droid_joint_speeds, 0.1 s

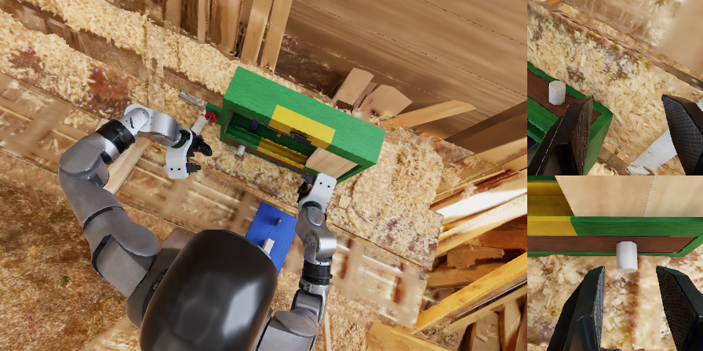R joints -25 -22 12 -10 47 57 -31, 344 -123 64, 73 7 -67, 11 -99 1, 35. L joints -43 68 -43 20 38 -56 -36, 267 176 63, 18 -42 -89, -36 82 -45, 48. Camera 71 32 857, 28 -3 -96, 46 -87 16

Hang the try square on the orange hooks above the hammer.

[0.00, 0.00, 0.00, 0.00, 0.00, 0.00, 0.00, 0.58, -0.47, -0.15, -0.18, 0.37, 0.73, -0.52, 0.14, 0.42]
